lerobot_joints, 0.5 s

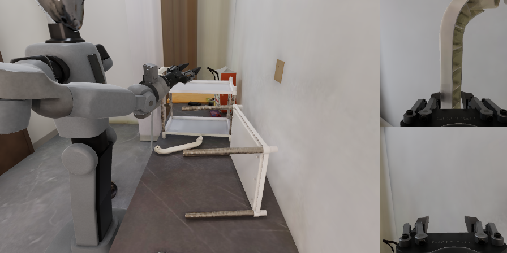R joints -150 -31 99 126 90 29 7, 475 23 517, 56 79 24, 83 -54 -15, 58. L joints 132 -75 -70 -117 43 -16 -55, 244 530 410, 79 22 57, 59 -2 -81, 32. Camera 514 -856 646, -5 91 -41, 100 6 0
{"right_j1.pos": -150.5, "right_j2.pos": -30.7, "right_j3.pos": 98.9, "right_j4.pos": 125.9, "right_j5.pos": 89.7, "right_j6.pos": 28.5, "right_j7.pos": 6.7, "right_grip.pos": 57, "left_j1.pos": 132.1, "left_j2.pos": -75.5, "left_j3.pos": -69.6, "left_j4.pos": -117.4, "left_j5.pos": 42.7, "left_j6.pos": -16.1, "left_j7.pos": -54.5, "left_grip.pos": 32}

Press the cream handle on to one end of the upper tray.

{"right_j1.pos": -150.5, "right_j2.pos": -30.7, "right_j3.pos": 98.9, "right_j4.pos": 125.9, "right_j5.pos": 89.7, "right_j6.pos": 28.5, "right_j7.pos": 6.7, "right_grip.pos": 57, "left_j1.pos": 133.3, "left_j2.pos": -72.7, "left_j3.pos": -67.5, "left_j4.pos": -115.9, "left_j5.pos": 42.1, "left_j6.pos": -14.8, "left_j7.pos": -57.1, "left_grip.pos": 0}
